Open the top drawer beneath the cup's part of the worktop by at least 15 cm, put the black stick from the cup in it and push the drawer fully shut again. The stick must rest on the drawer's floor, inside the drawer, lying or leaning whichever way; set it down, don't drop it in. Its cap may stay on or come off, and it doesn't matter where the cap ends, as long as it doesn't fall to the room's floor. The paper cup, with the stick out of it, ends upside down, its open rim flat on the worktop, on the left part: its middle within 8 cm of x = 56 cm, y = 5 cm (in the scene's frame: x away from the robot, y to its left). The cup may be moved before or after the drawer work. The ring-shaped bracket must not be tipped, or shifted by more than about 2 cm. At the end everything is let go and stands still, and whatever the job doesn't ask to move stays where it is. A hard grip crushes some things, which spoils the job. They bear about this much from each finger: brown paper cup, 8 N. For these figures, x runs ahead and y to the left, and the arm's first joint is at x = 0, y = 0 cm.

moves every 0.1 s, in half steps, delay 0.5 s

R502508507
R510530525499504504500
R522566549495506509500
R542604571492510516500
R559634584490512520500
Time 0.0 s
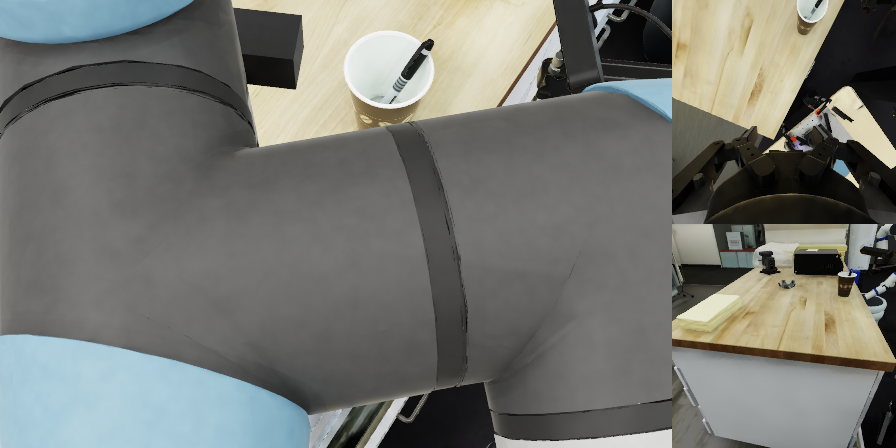C568 R481617290500600498599500486085

R579658587494518523500
R594676580497520526500
R611688564500522530500
R616692543503522533500
R616688520507524533500
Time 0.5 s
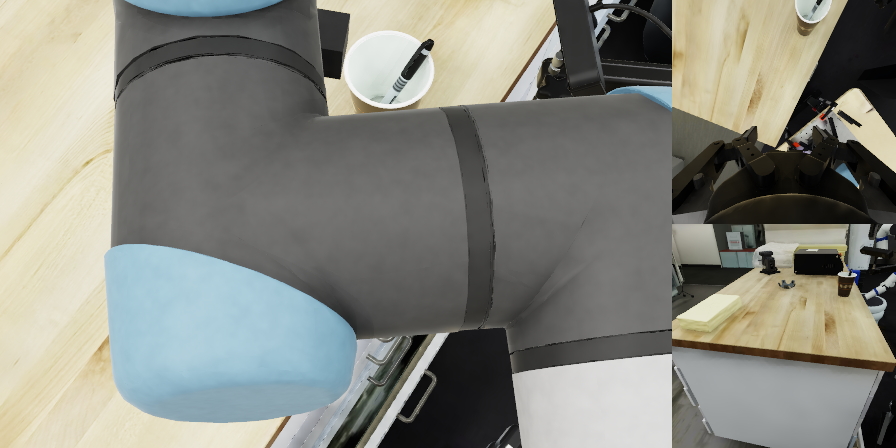C568 R487632301491600495598507481085

R607676499513526533500
R594660482517526528500
R576638468521526525500
R556616463520524520500
R539592463521522518500
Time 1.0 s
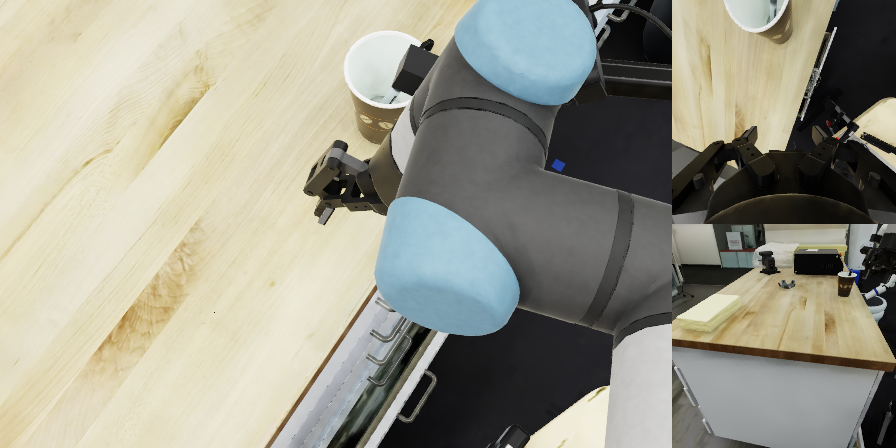C568 R511673315468595500589530465085

R524570469519518513500
R514548473514516509500
R506528483509510505500
R499514491503504503500
R495506496
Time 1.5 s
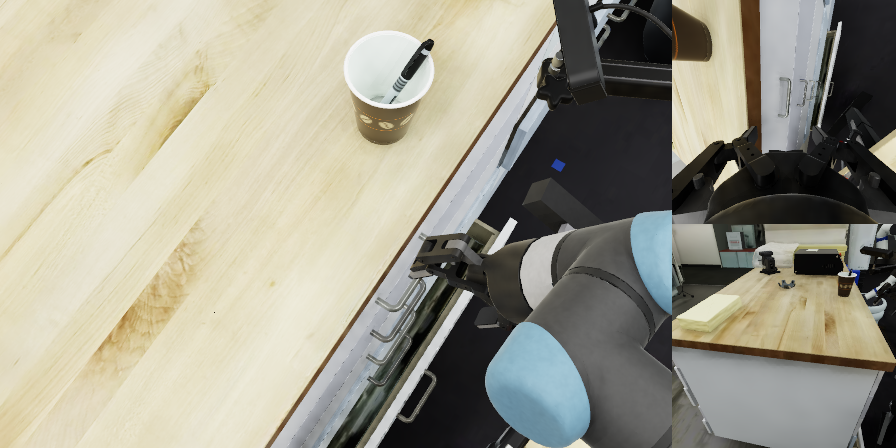C568 R528702310454586523574551456085

R495504496
R497502497
R497502497
R497502497
hold
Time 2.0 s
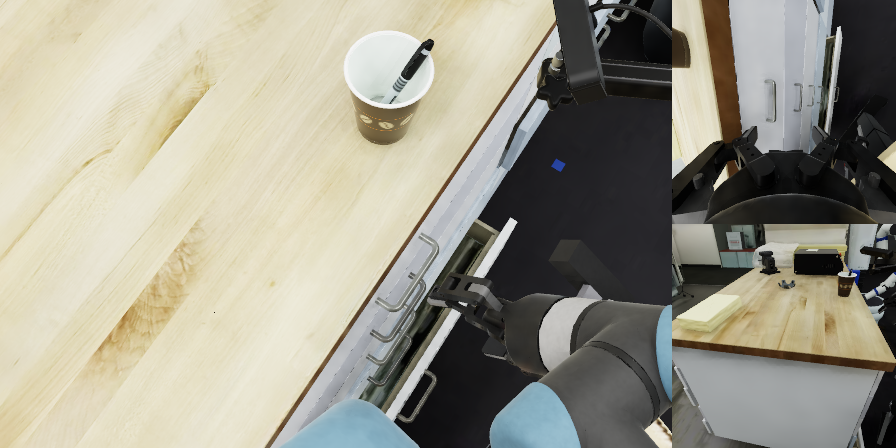C568 R531708307453582532569557455085

hold
hold
hold
R497506509500500500460
R492512521500500500460
R490514528500500500460
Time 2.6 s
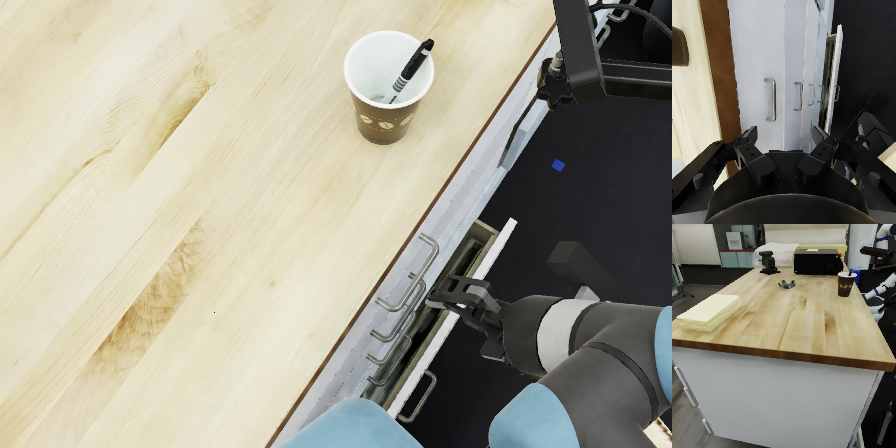C568 R530709307452582532568557455085

R492508521500500500460
R494508521500500500471
R493510525500500500482
R490514533
R494508523
R494508523
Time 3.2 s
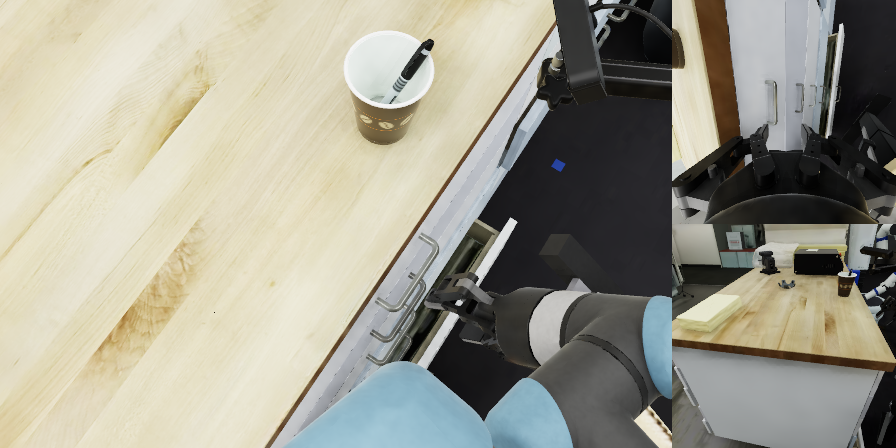C568 R529711310452582532568557454040

R495508526
R491514531
R494508521
R493512519
R490514520
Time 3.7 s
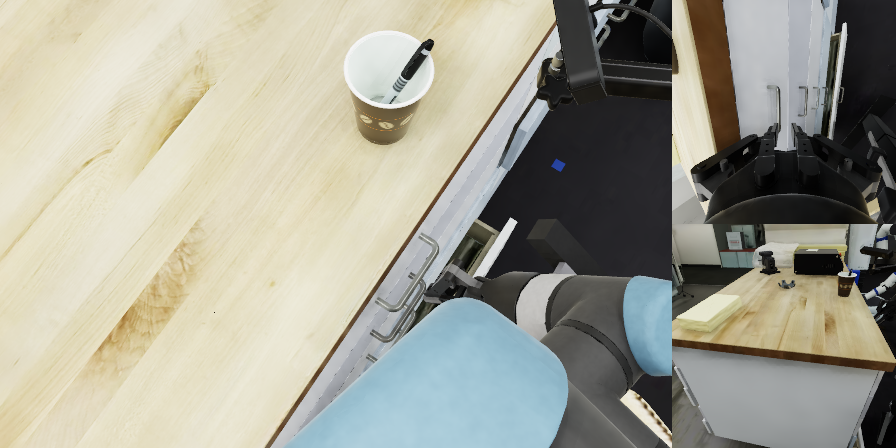C568 R527713314452582531568557454022

R490516520
R489516517
R488520515
R489518513
R490514509
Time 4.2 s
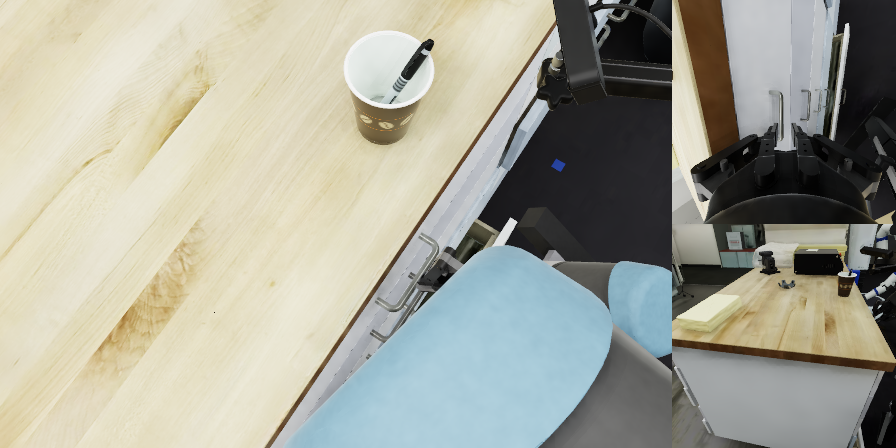C568 R525717319452582531568557454022

R492512510
R490512509
R493510508
R501504503
R507502498
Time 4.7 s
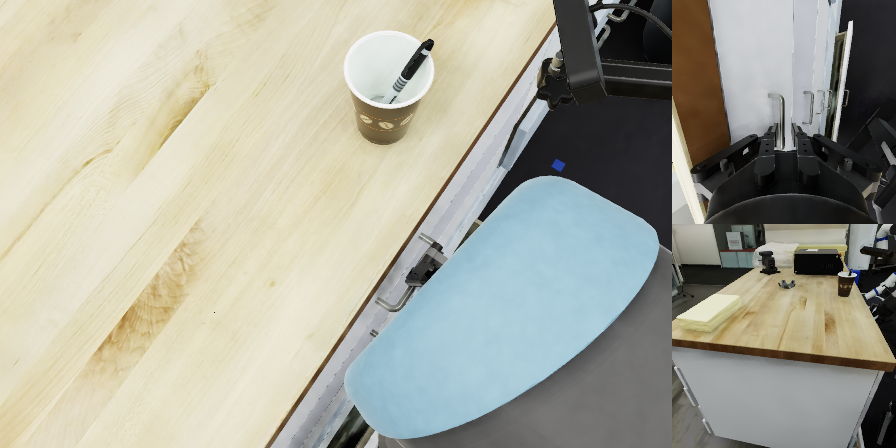C568 R523721321452582532568557454022

R513500494
R514500492
R521500489
R525500484499500497500
R530500481498500495500
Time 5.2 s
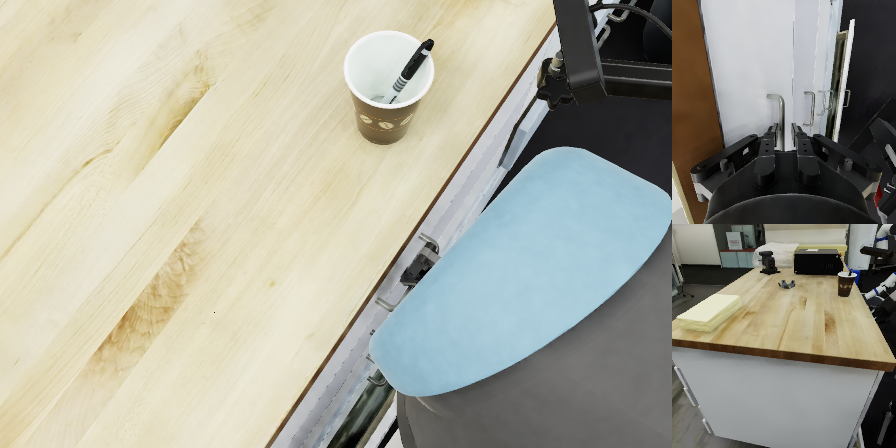C568 R522723322452582532568557454022

R530500481498500495500
R530500481498500495500
R530500481
R525500486498500495500
R525500486
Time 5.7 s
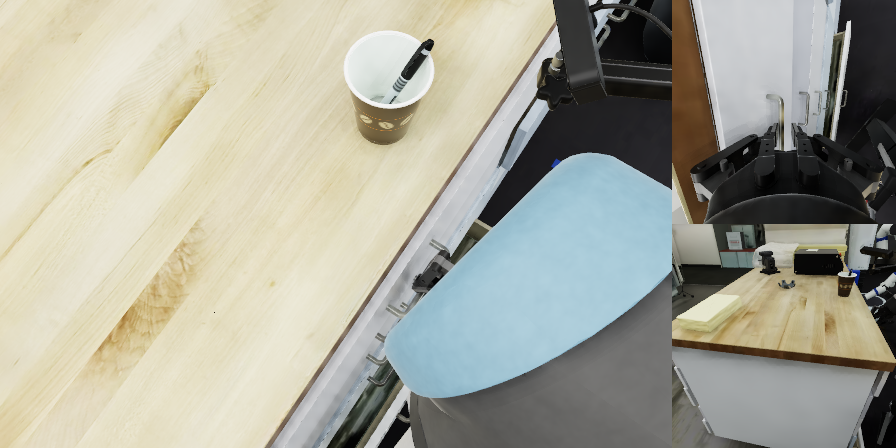C568 R526723319453582531569557454022

R525500484498500495500
R530500481498500495500
R530500481496500494500
R531500480
R531498480497500497500
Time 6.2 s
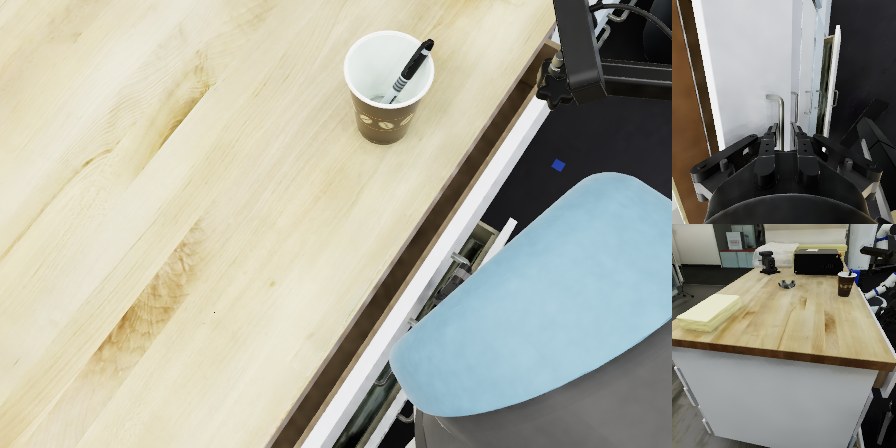C568 R532723316455584530570554453022

R525498484
R525500486498500495500
R526500486
R532500482498500495500
R532500482498500495500
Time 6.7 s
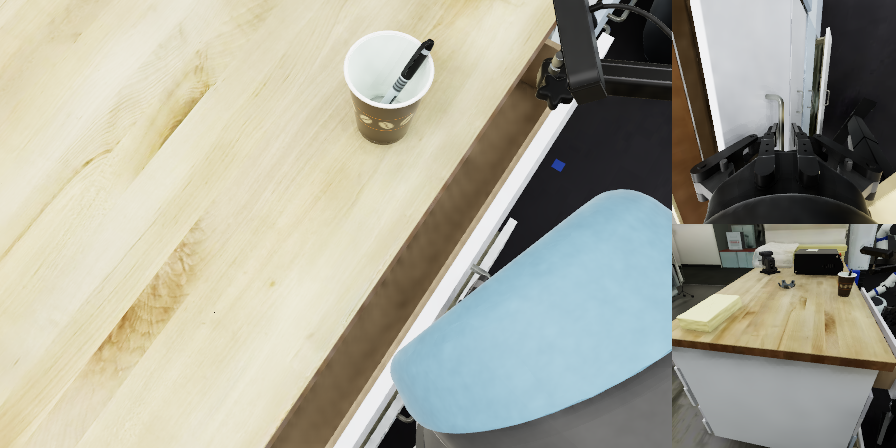C568 R538723311457586528571551452022

R532500482498500495500
R532500482498500495500
R527498484
R527498484498500495500
R527498484
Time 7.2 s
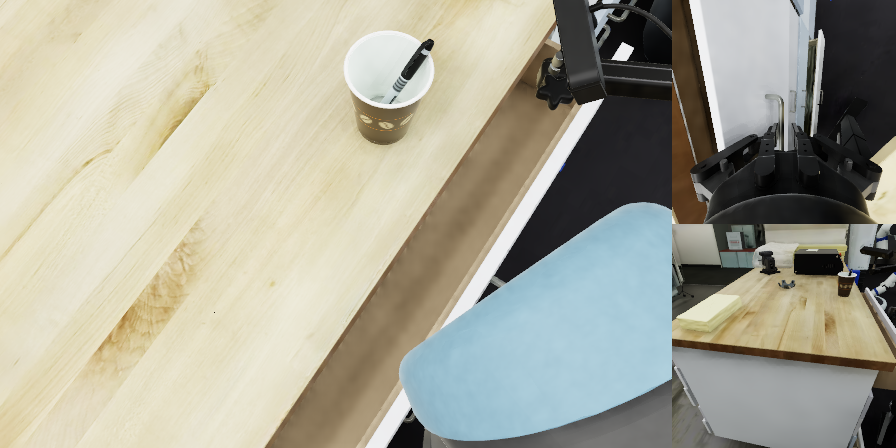C568 R544723307459587527573549452022

R532498482498500495500
R532500482498500495500
R534500483498500495500
R534500483498500495500
R528498487
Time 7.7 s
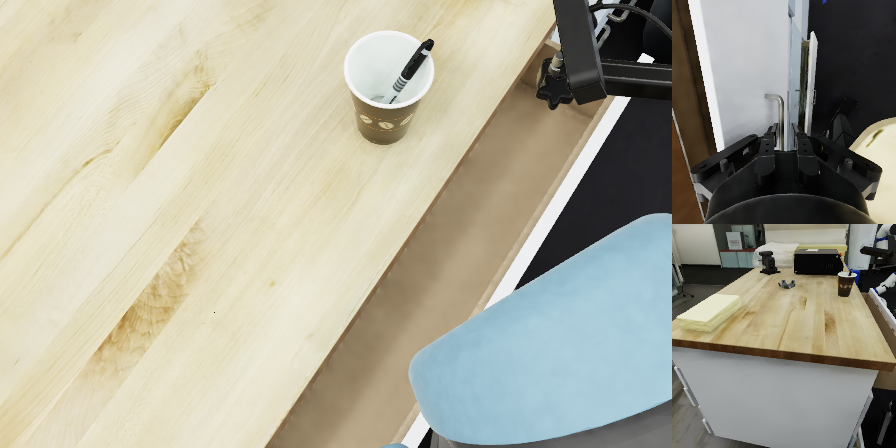C568 R549723304462589525574546451022

R523498489
R521498491
R517496494
R514496497
R514484497
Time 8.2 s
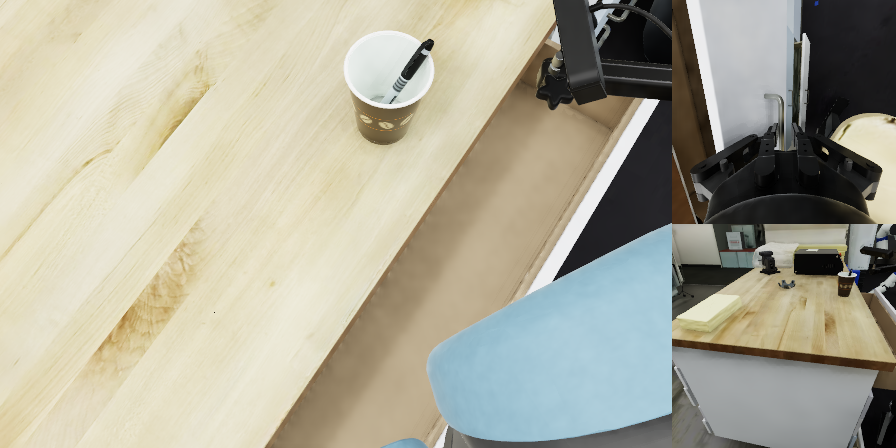C568 R555724299464590524575543450022

R517474495
R515432493498504493508
R512400492495508490508
R487378500491516478507
R462382511489520472500
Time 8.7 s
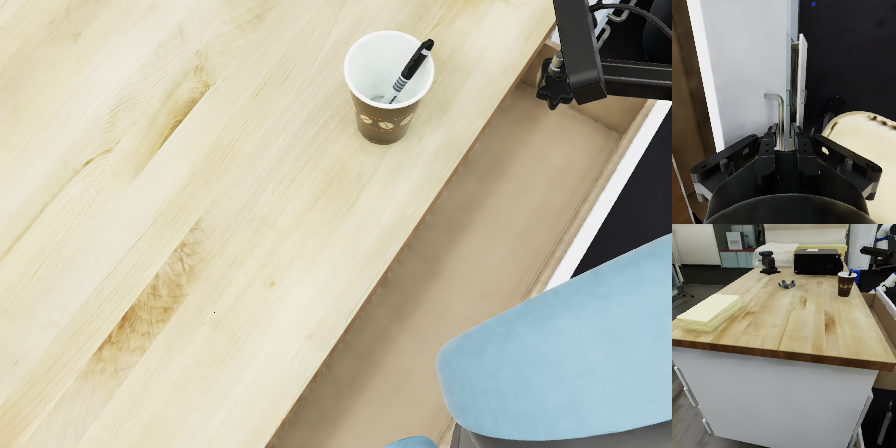C568 R557723298464590523575543450022

R442386519488522468500
R442386519488522470500
R442386519486524469500
R440386518486524469500
R440386518488524470500
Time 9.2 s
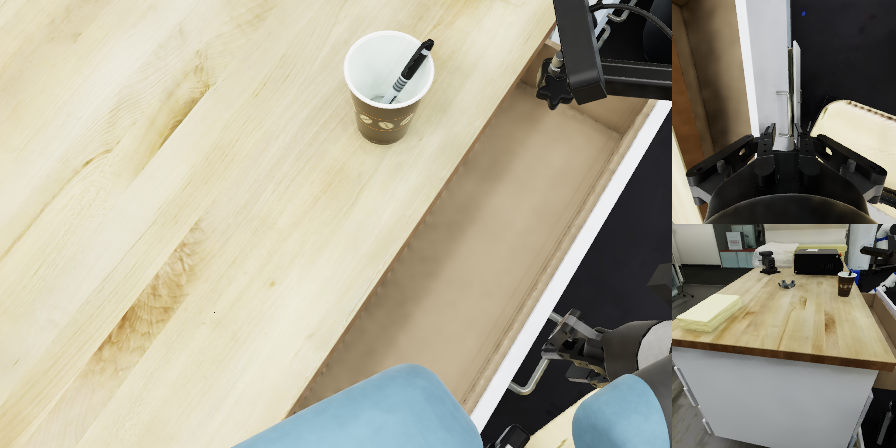C568 R556703297476595521575532442030

R440384518488522470500
R461424513492514480500
R482464508497506490500
hold
R499496502
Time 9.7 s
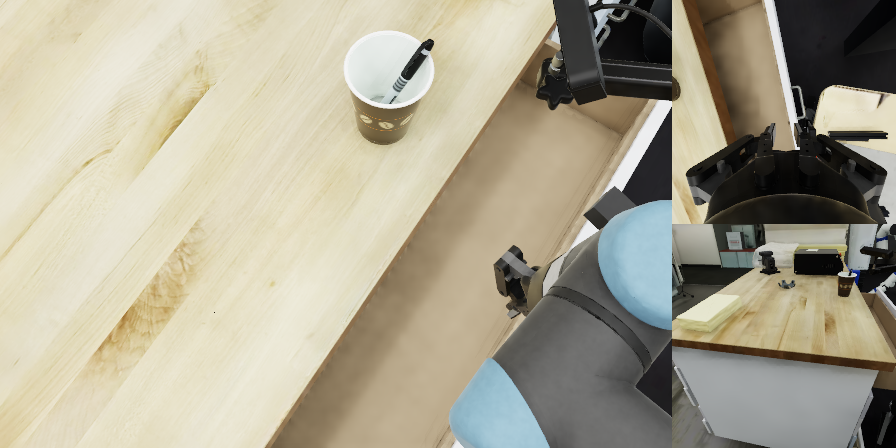C568 R542678300502599512567508426030

R499496502
hold
hold
hold
R502496507
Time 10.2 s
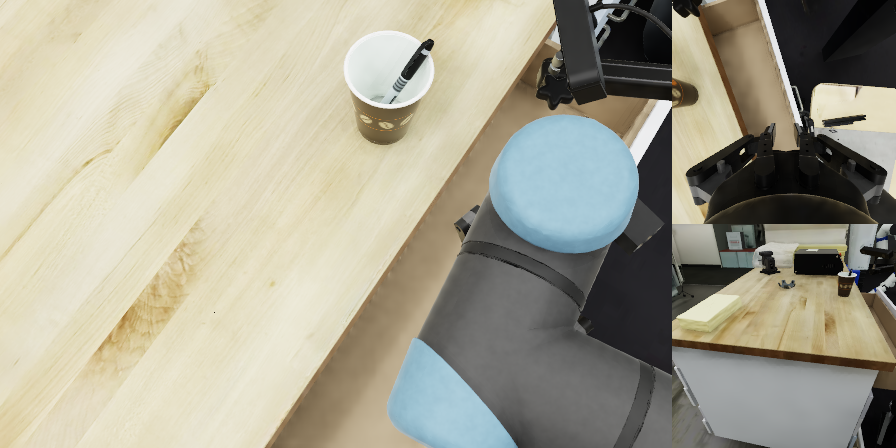C568 R537669302511599508563500422030

R502490524500502494500
R502480548499506485500
R495472577501508475500
R483466603503510469500
R466466626508512467500
R444466639515512465500
R419472645523512466500
R397478641529510468500
R384486628531508473500
R385492604530506477500
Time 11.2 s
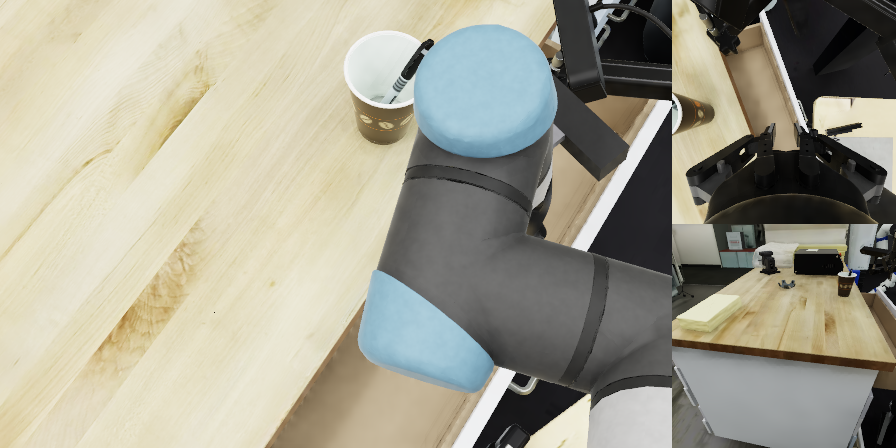C568 R535663320530595509556490418030

R399496576525504484500
R432500545516502491500
R469500520508500496500
R493502506
hold
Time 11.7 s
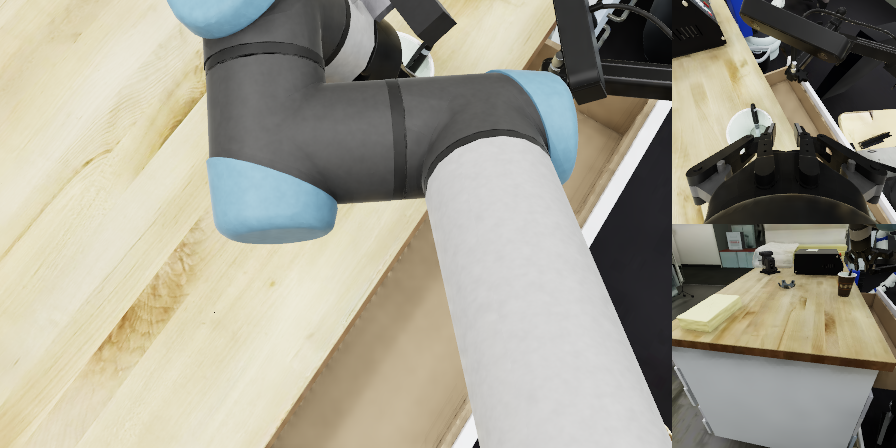C568 R513658350552582524548496412030

hold
hold
hold
hold
hold
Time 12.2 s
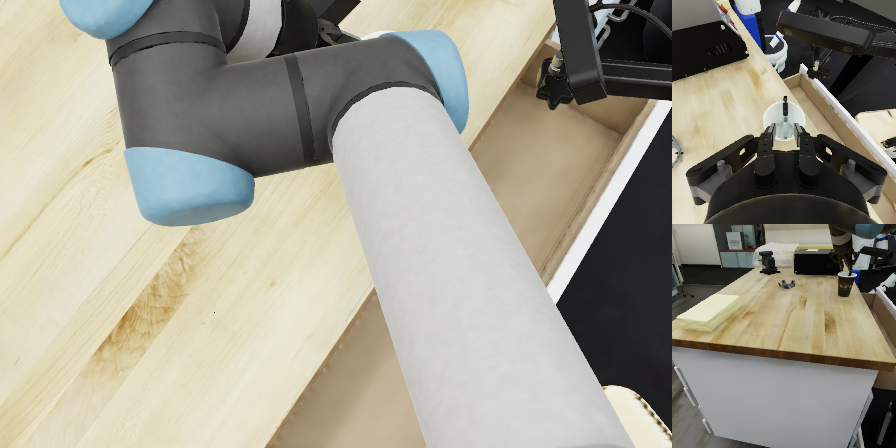C568 R504657356556577530547500412030

hold
R521506512
R567518538497498501500
R613528559497494501500
R609526551500494500500
R563514525
R519504507
R503502499
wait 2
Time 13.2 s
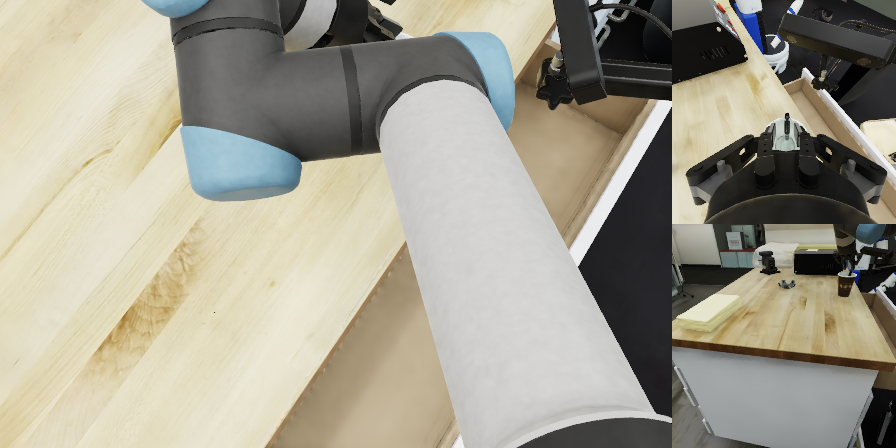C568 R519661364555578531550500413030

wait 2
R500500500500500500470
R500500500500500500470
R500500500500500500473
R500500500500500500488
R500500500500500500491
R500500500500500500491
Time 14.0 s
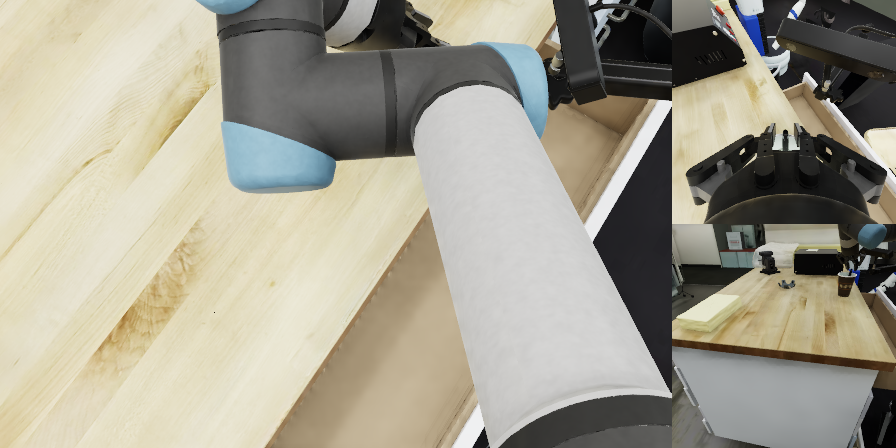C568 R522662365555578532550500413027

R500500500500500500491
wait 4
R500484500
R500470500
R500428500
R499396502
R499370502
R499370502
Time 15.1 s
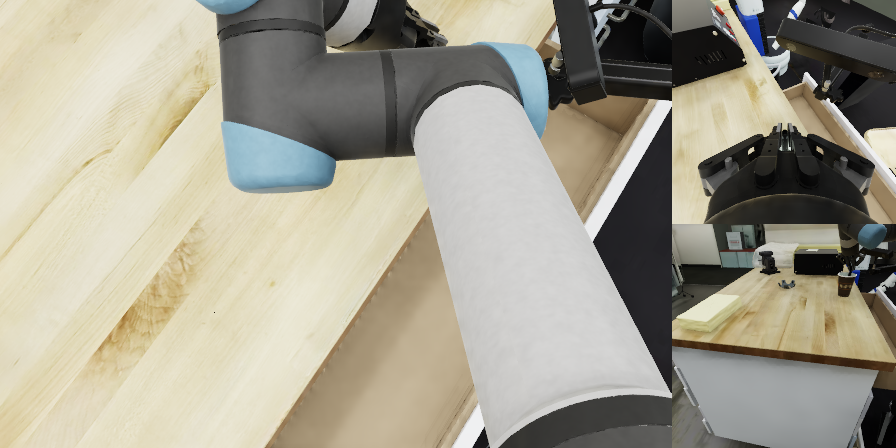C568 R522662365555578531550500413009

R495374492
R487376482
R472386460
R461394445
R468436458
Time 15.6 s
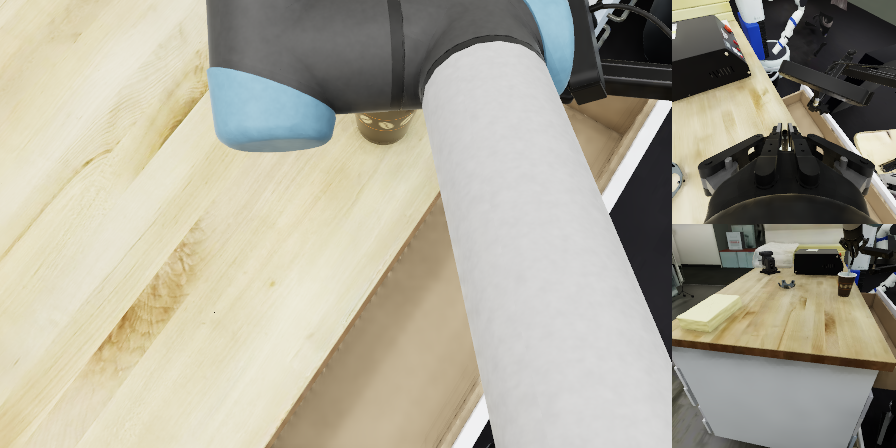C568 R522641365555578531550500413009

R485468484
R497494501
R497494501
R498496499
R498496499
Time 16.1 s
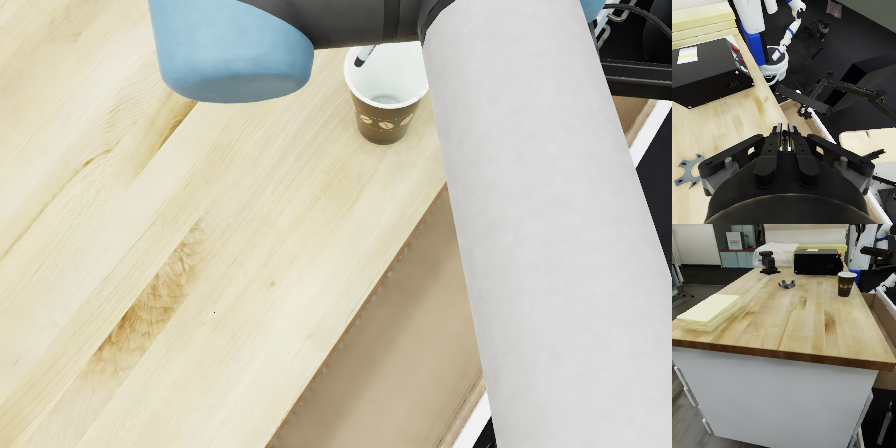C568 R516618357555578531550500413009

R498496499
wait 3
R510510491497500503491
R537538465488504508491
R571580424478508520491
R594622379468514529491
R595654341463518542491
R578672313464522551491
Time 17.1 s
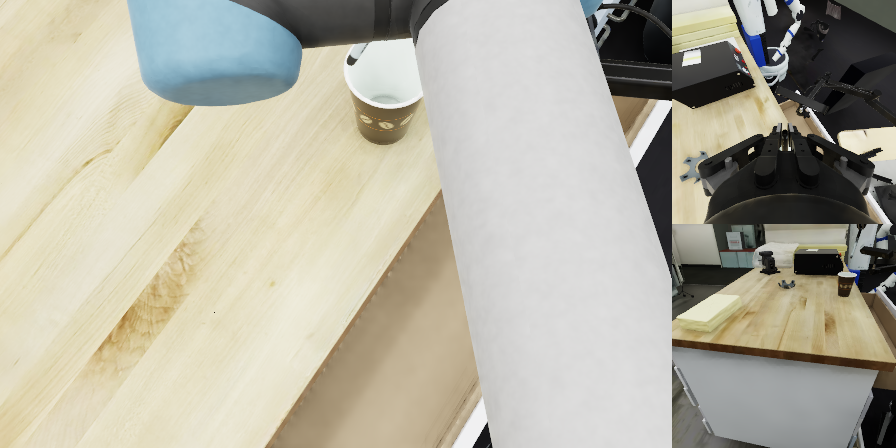C568 R516617357554578531550500413009

R547678298470524559491
R510674301476528564491
R475664320483530564491
R450644352490530560491
R440620386498526551491
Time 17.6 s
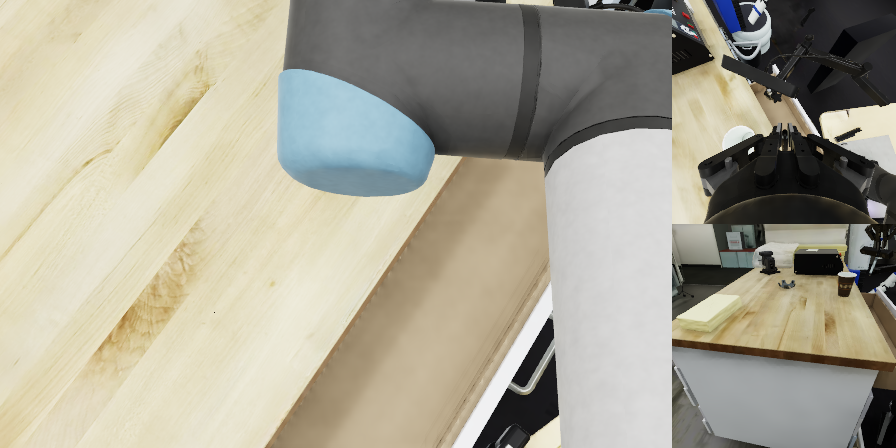C568 R534644329535594507541491409009

R443588423502522539491
R461556456504516525491
R482524480501508513491
R496508494
hold
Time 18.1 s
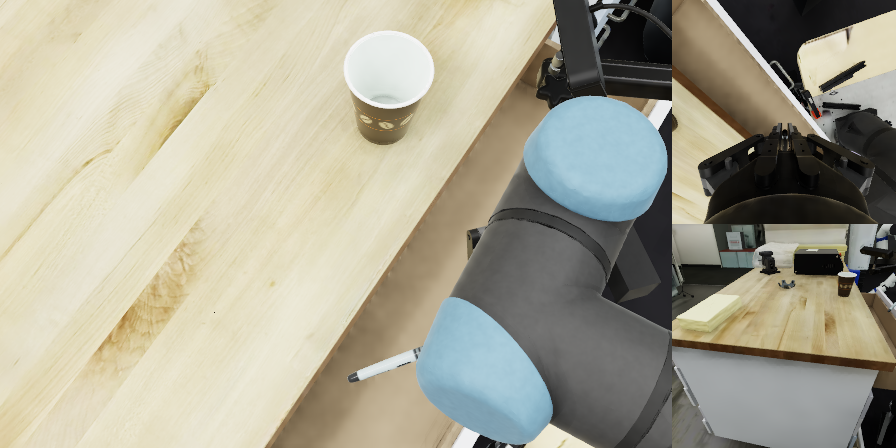C568 R529679291487599493524496403009

hold
hold
hold
R498514499
R498526499
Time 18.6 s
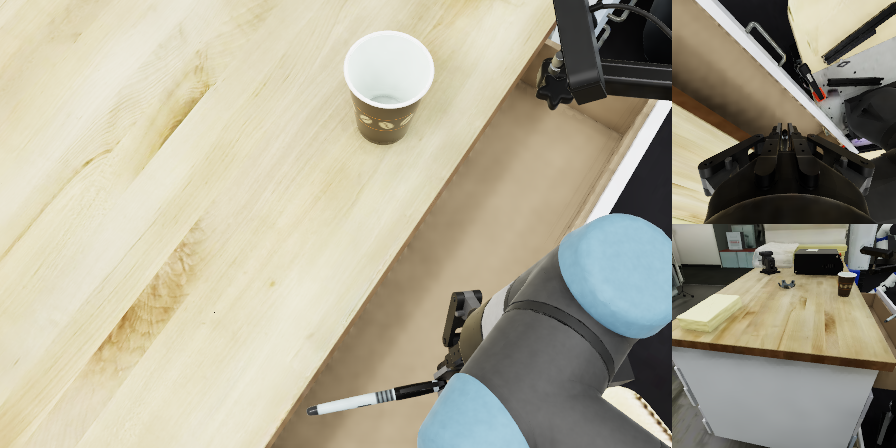C568 R524685286476597496518500402009

R498536499
R500534500
R498534499
R498534499
R498532499
R498532499
R496532500
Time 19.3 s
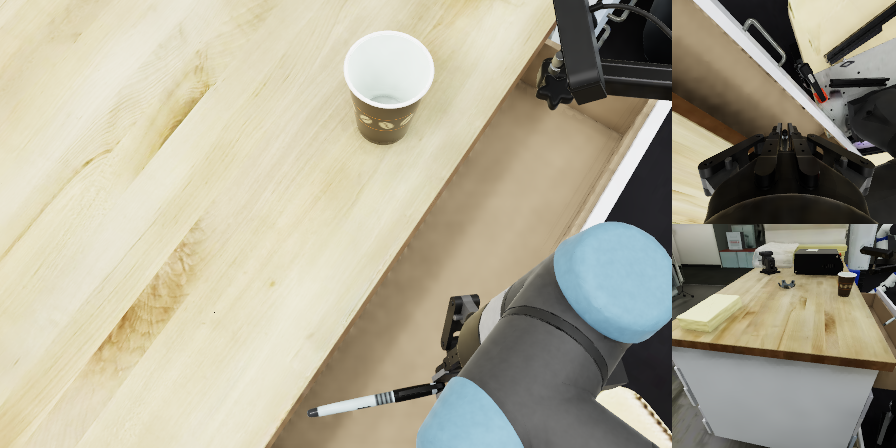C568 R524690286476597496518500402009

R496534500
R496534500
R496536500
R494536500
R494526500
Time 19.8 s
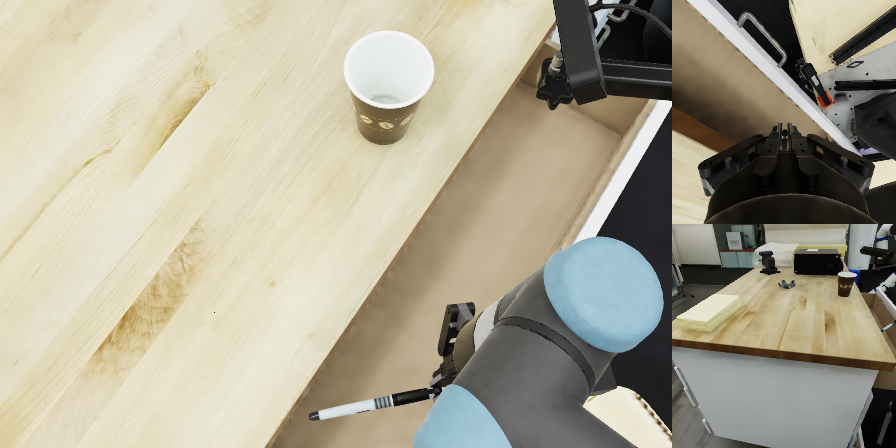C568 R524697286476597496517500402009

R490524503
R485524507
R479528509
R479528509
R481528510
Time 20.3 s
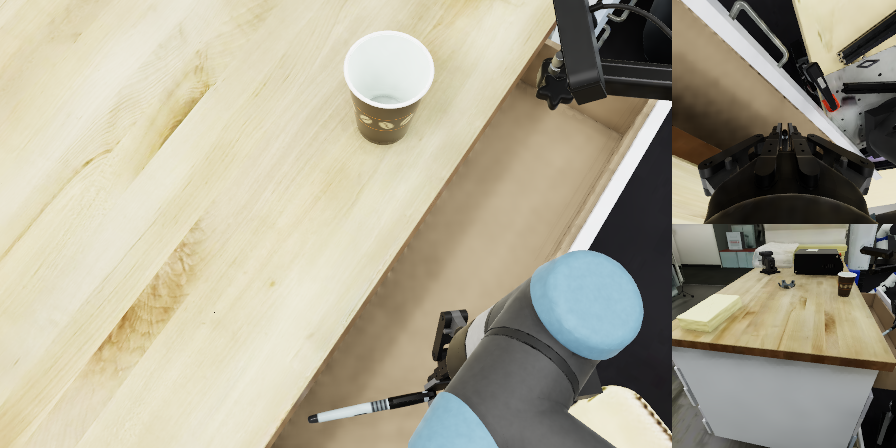C568 R524705286476597496517500402009

R487520506
R485518505
R483518506
R478526509
R479526511
